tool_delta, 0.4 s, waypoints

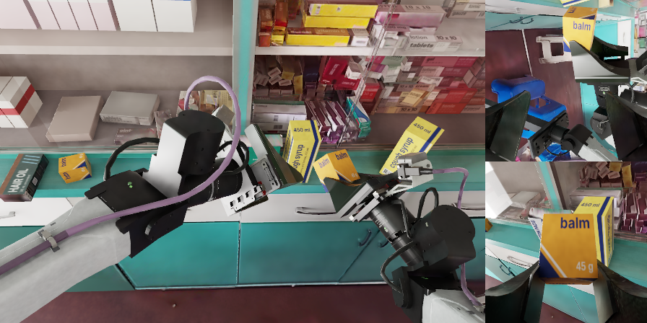R 204 484 353, -46 -8 88, 85 24 47, 49. L 70 429 296, 72 43 55, 56 -82 -9, 85. Camera 1591, 2 78 63, 100 -3 0

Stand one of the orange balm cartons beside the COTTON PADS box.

R492453496505498518496 L500500500500500500501
